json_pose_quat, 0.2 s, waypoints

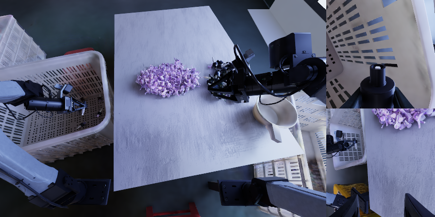R 302 -164 224, 25 77 -58, 8 -62 -78, 47. L 359 413 -1, 32 -58 -75, -9 -81 59, 29. Camera 52 4 572, 46 0 -89, 1 -100 0
{"right": {"position": [0.302, -0.164, 0.224], "rotation": [0.436, -0.890, 0.021, -0.131], "gripper": 0.047}, "left": {"position": [0.359, 0.413, -0.001], "rotation": [0.311, 0.935, 0.009, 0.169], "gripper": 0.029}}

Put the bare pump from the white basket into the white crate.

{"right": {"position": [0.314, -0.122, 0.220], "rotation": [0.538, -0.837, 0.020, -0.100], "gripper": 0.046}, "left": {"position": [0.361, 0.340, 0.068], "rotation": [0.403, 0.894, 0.051, 0.188], "gripper": 0.000}}
